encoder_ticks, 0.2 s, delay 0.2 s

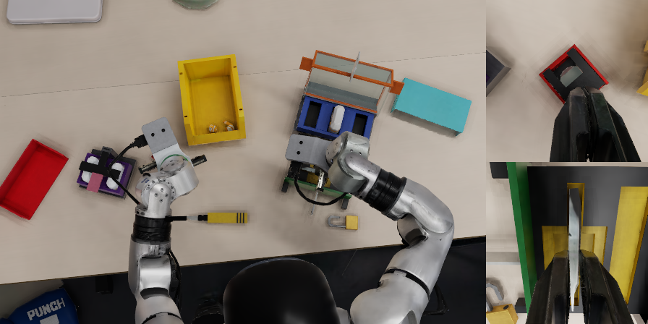R joints -64 -54 50 -7 9 74 63, 287 -160 35, 7 15 -99, 89 -45 0, 8. L joints -54 20 -8 15 -83 59 74, 377 132 34, 54 15 -83, 25 -97 -1, 0. Camera 92 33 930, 26 -5 -96, -18 -98 0
1321,1429,2621,1974,2146,2885,2768,8,1429,2278,1955,2215,1098,2719,2894,0

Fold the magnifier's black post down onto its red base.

1332,1436,2620,1988,2145,2870,2759,0,1416,2278,1975,2206,1058,2740,2934,0
